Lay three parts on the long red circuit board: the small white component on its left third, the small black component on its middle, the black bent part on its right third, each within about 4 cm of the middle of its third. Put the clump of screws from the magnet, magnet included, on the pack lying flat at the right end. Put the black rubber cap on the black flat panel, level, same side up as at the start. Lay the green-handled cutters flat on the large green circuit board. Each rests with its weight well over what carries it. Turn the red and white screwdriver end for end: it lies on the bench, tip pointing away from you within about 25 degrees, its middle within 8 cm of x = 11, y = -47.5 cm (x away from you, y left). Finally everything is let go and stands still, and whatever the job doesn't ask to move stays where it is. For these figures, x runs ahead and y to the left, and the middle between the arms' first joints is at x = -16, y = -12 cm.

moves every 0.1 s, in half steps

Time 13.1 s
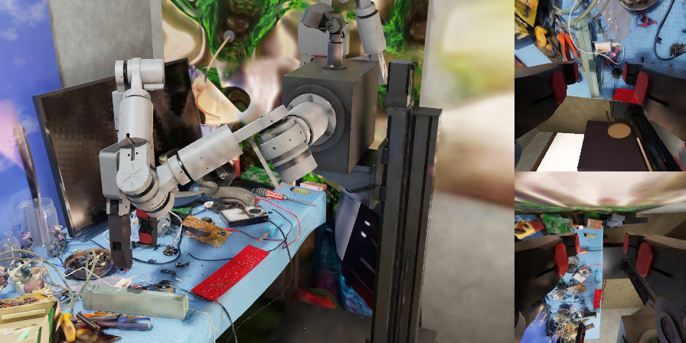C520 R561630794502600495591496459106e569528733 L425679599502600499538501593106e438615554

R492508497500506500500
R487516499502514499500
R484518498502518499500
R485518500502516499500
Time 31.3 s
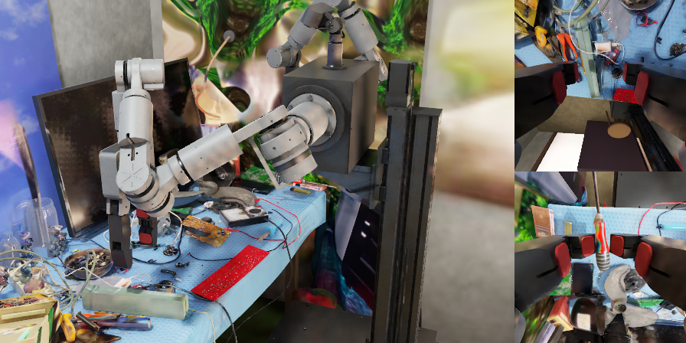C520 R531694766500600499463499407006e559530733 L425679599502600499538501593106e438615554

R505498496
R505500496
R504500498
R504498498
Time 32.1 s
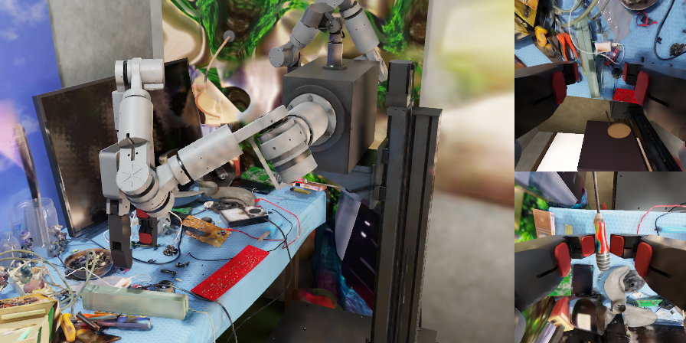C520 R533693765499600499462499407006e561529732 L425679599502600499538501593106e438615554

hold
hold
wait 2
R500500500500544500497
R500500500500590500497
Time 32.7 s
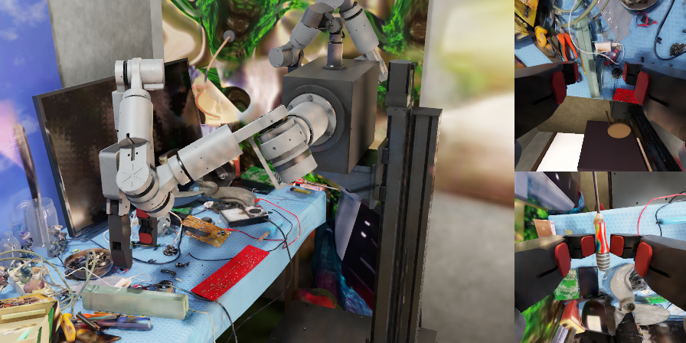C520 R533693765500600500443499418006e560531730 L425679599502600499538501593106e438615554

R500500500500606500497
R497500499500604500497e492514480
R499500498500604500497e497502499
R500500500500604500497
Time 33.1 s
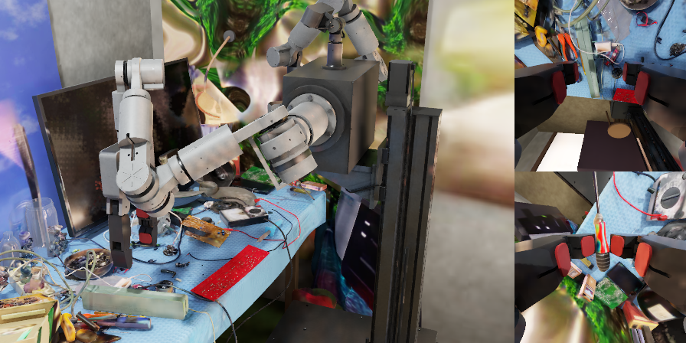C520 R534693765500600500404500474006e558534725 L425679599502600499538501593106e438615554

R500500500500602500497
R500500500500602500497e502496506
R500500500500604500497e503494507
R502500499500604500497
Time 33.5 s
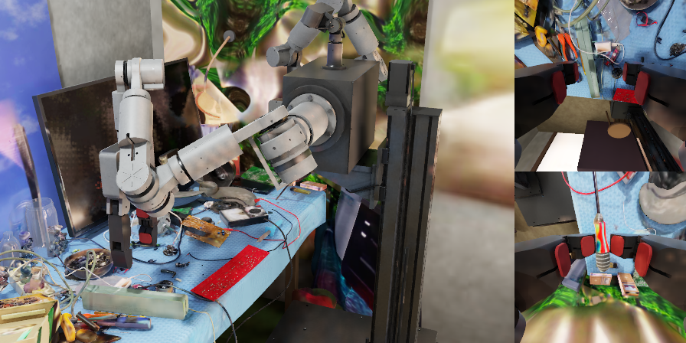C520 R534693766500600500418500558006e558534725 L425679599502600499538501593106e438615554

R500500500500604500497
R500500500500604500497e502496506
R500500500500602500497e505494507
R498500501500604500497
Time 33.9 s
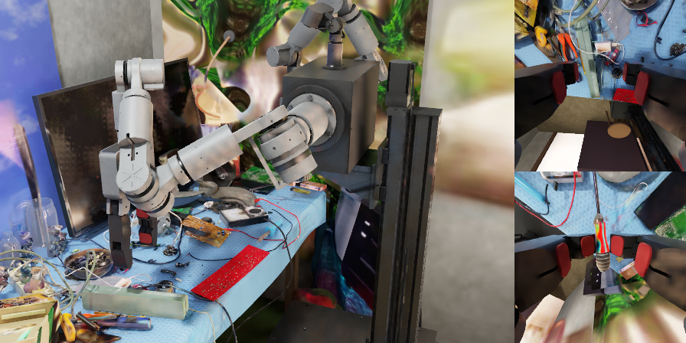C520 R534693765500600500483500598006e558534725 L425679599502600499538501593106e438615554

R500500500500604500497
R500500500500604500497e506494504
R499512498500560500497e498492520
R499524498500514500497
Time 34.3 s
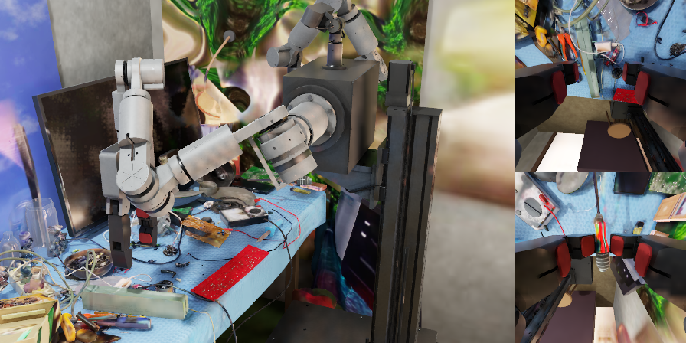C520 R534695765500600500537500593006e557534727 L425679599502600499538501593106e438615554

R496526502
R498526501
R497526499499500498497e477500533
R498518501e483496533
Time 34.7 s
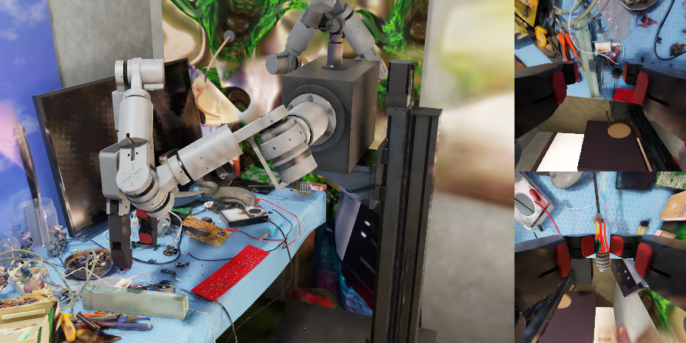C520 R534700765501600500537500593006e553534731 L425679599502600499538501593106e438615554

R500516500
R500518500
R500518500
R499516498
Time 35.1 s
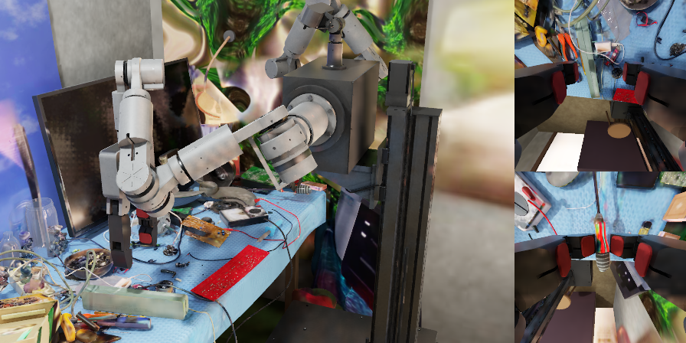C520 R534703765501600500537500593006e549535734 L425679599502600499538501593106e438615554

R498514501
R500510500
R500508500
R500510500
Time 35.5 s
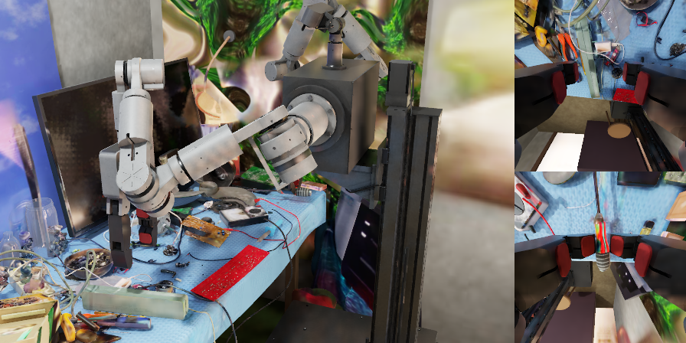C520 R534706765502600500537500593005e547536736 L425679599502600499538501593106e438615554

R499510498e490502517
R499510498e492500516
R500508500
R500506500
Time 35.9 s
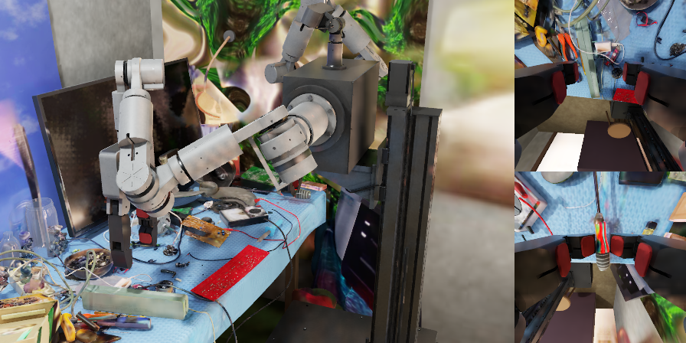C520 R533707765502600500537500593005e546536738 L425679599502600499538501593106e438615554

R500506500
R500506500
R500506500
R500506500
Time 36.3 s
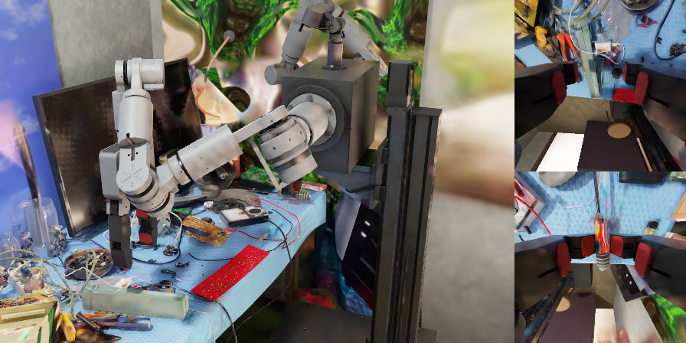C520 R533708765502600500537500593005e545537739 L425679599502600499538501593106e438615554

R500504500
R500504500
hold
R500504500
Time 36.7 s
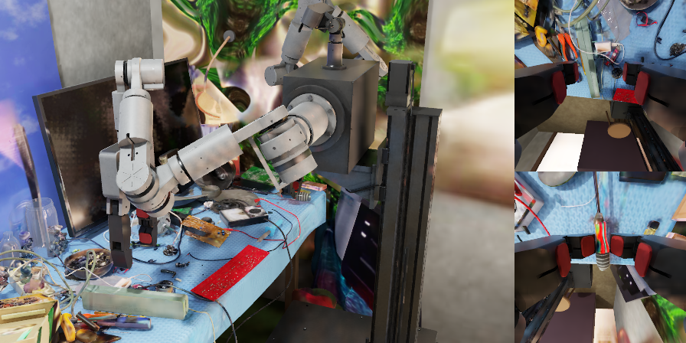C520 R534709765502600500537500593005e544537740 L425679599502600499538501593106e438615554

R500504500
R500504500
R500506500
R500506500
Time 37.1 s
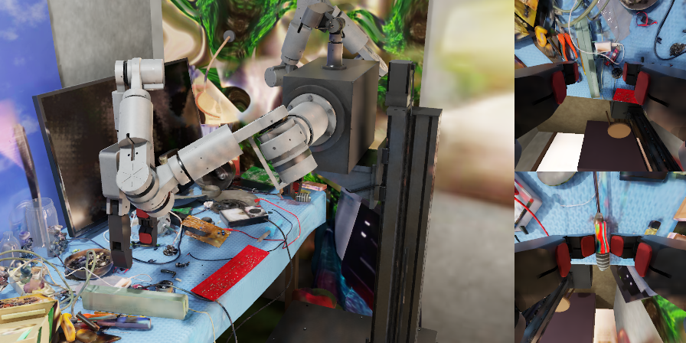C520 R534710765502600500537500593005e543537741 L425679599502600499538501593106e438615554

R499504498
hold
hold
hold
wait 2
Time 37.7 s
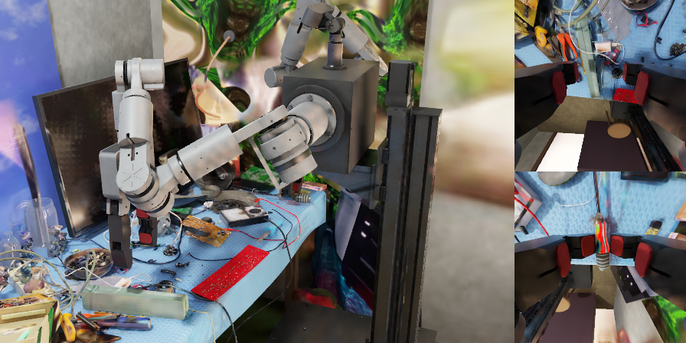C520 R533711765502600499537500593005e543538741 L425679599502600499538501593106e438615554

R500500500499500498540
R500500500499500498540
R500500500500500500540
R503500501500500500540
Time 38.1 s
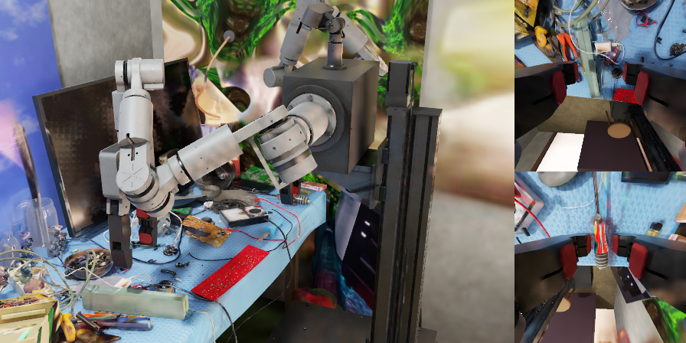C520 R533711765502600499537500593072e542538741 L425679599502600499538501593106e438615554

R500500500500500500540
R500500500500500500527
R500500500500500500512
R500500500500500500505
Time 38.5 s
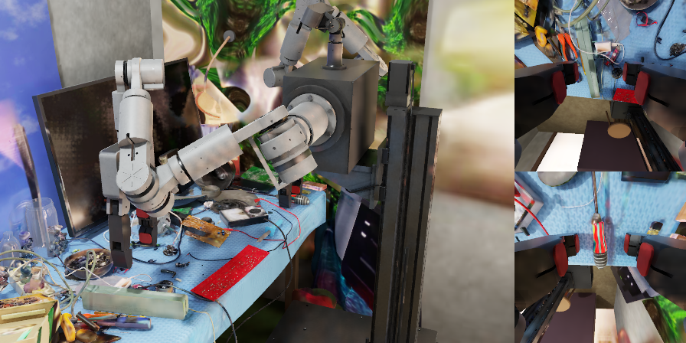C520 R533711765502600499537500593106e542538741 L425679599502600499538501593106e438615554

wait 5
R500496500
R500494500
R500490500
R500484500
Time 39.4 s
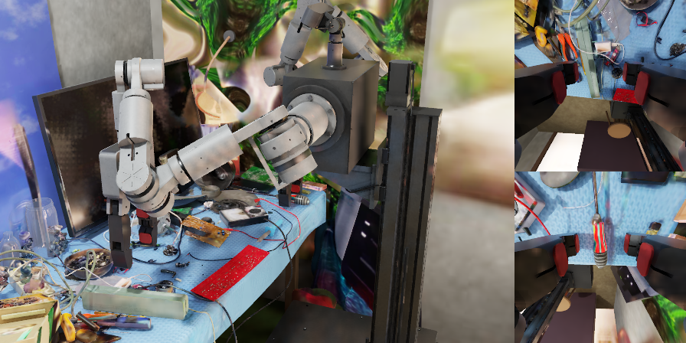C520 R533709765502600499537500593106e544537740 L425679599502600499538501593106e438615554

R500476500
R500472500
R500472500
R500472500
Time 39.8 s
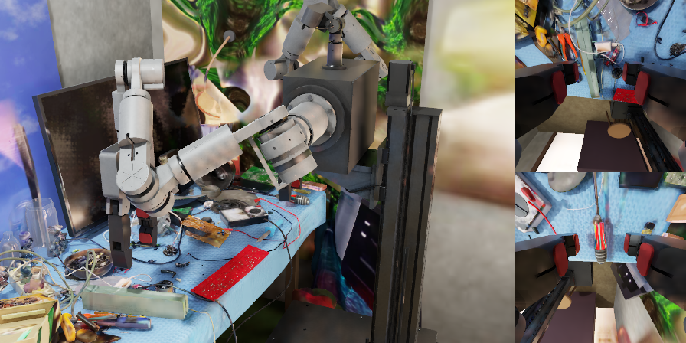C520 R533704765502600499537500593106e548535736 L425679599502600499538501593106e438615554

R501480502
R501482502
R500476500
R500472500
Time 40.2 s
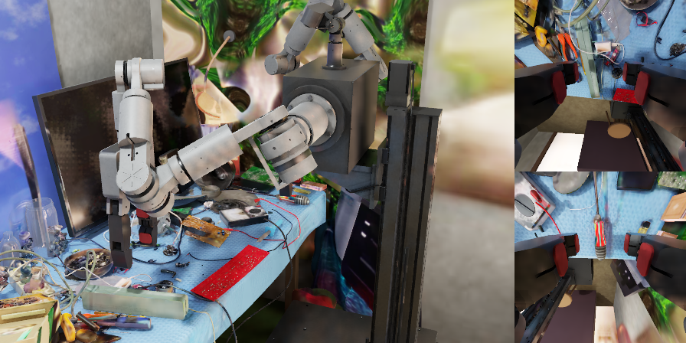C520 R533700764502600499537500593106e552533734 L425679599502600499538501593106e438615554

R500472500
R500472500
R502472499
R500474500
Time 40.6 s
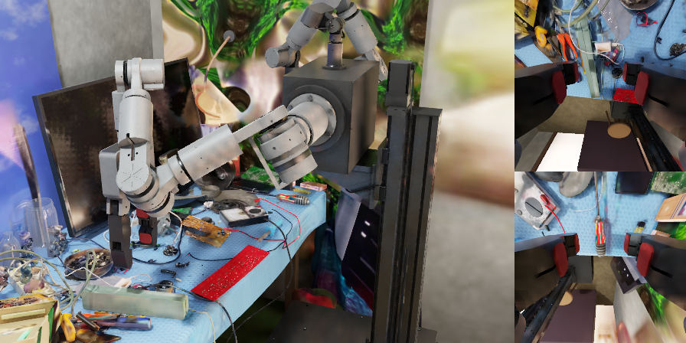C520 R533693764502600499537500593106e557532730 L425679599502600499538501593106e438615554

R500486500
Re500504489
Re496506491
hold
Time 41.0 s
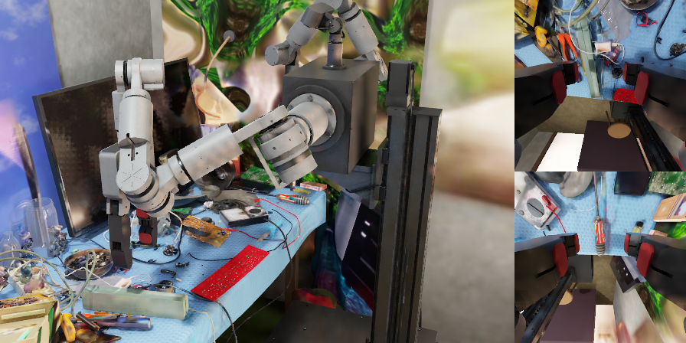C520 R533692765502600499537500593106e558532729 L425679599502600499538501593106e438615554

hold
hold
R490494497499496503500
R482488492500490504500
R479486491500488504500
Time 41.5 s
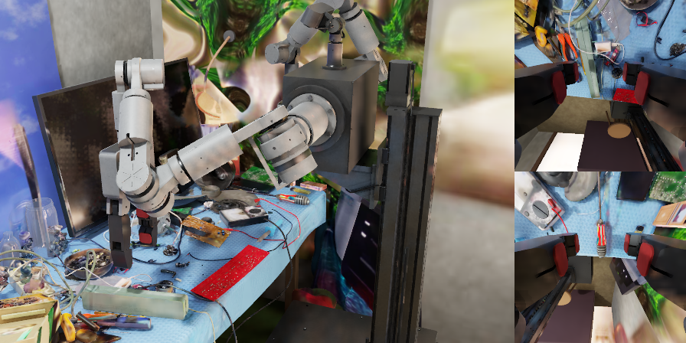C520 R531691764500600499535501594106e560531728 L425679599502600499538501593106e438615554

R479486491500490504500
R477484492500490506500
R477484490499490507500
R484490493500492504500
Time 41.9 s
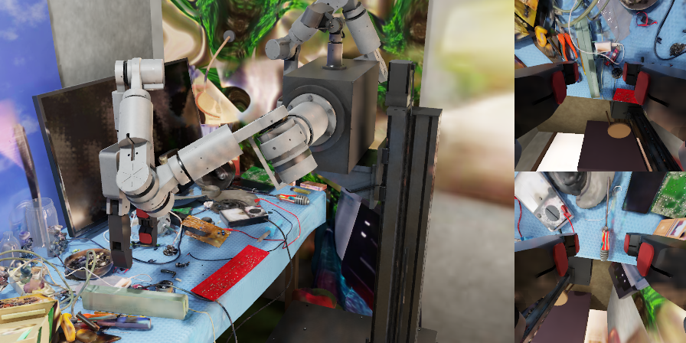C520 R526688762496600499527503596106e563530728 L425679599502600499538501593106e438615554

R484490493499492503500
R481486490500490504500
R478484489499490507500
R477484492498490505500
